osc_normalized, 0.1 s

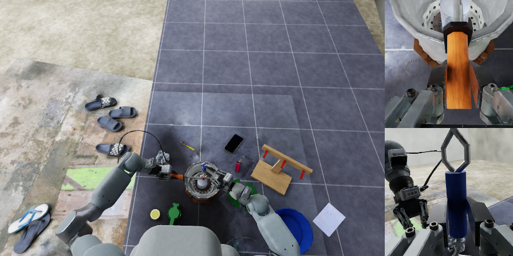R 429 -63 390, 57 82 1, 82 -57 -1, 20. L 434 89 221, -1 -70 -71, -100 1 0, 22. Camera 73 -28 1434, 49 3 -87, 4 -100 -1

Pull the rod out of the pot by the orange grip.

[0.000, 0.000, 0.000, 0.000, 0.000, 0.000, 1.00, 0.002, 0.036, 0.006, -0.003, -0.002, 0.000, 1.00]
